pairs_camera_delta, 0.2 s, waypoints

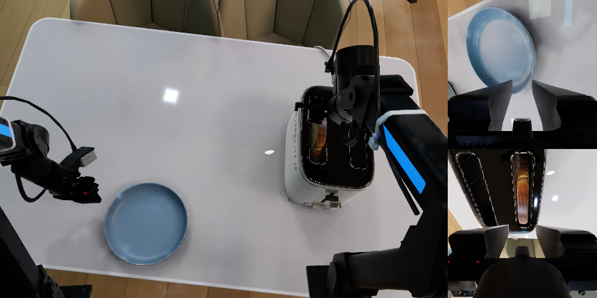R 229 -74 760, 5 1 100, -99 -11 5, 42. L -308 118 831, 42 48 77, -86 -5 50, 27. Camera 940, 5 -39 -92

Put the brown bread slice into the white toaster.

R: position x=+0 y=+1 z=-14 rotation rx=-0.4 ry=+0.0 rz=+0.0 grip=+1 | L: position x=-4 y=+0 z=+2 rotation rx=+0.0 ry=-0.8 rz=+0.8 grip=+1
